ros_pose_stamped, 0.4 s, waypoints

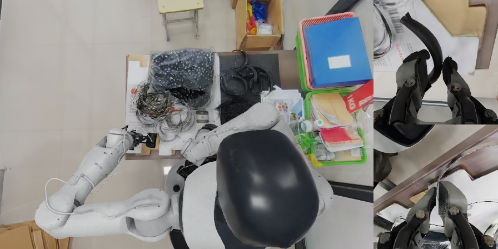R 181 83 19, 0 0 -100, 65 76 0, 3. L 283 356 82, 13 -14 -98, -96 22 -16, 17. Camera 141 121 1227, 16 -2 -99, -11 -99 0
right_pose: {position: {x: 0.1809, y: 0.0833, z: 0.0193}, orientation: {x: -0.349, y: -0.937, z: 0.001, w: 0.001}}
right_gripper: {position: 0.0026}
left_pose: {position: {x: 0.2828, y: 0.3560, z: 0.0816}, orientation: {x: -0.617, y: 0.781, z: -0.094, w: 0.008}}
left_gripper: {position: 0.0168}

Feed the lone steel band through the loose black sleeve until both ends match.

right_pose: {position: {x: 0.1803, y: 0.0816, z: 0.0742}, orientation: {x: -0.381, y: -0.923, z: -0.017, w: 0.047}}
right_gripper: {position: 0.0000}
left_pose: {position: {x: 0.2832, y: 0.3378, z: 0.1059}, orientation: {x: -0.571, y: 0.804, z: -0.162, w: 0.013}}
left_gripper: {position: 0.0000}
